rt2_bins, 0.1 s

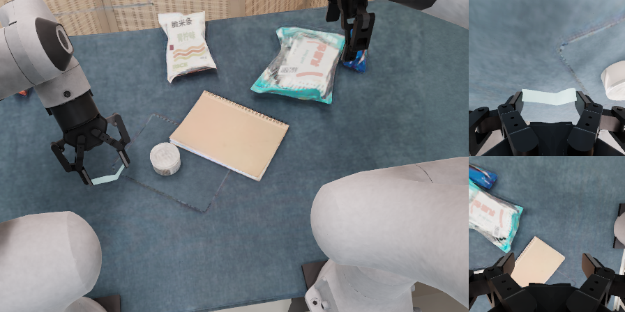R 326 -256 303, -1 0 -100, -100 0 1, 85. L 290 171 57, -58 -25 -78, 38 -93 1, 65. Camera -200 5 852, 52 -9 -85, -17 -99 0

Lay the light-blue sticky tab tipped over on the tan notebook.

0 128 128 128 128 128 128 0 128 128 128 128 128 128 178
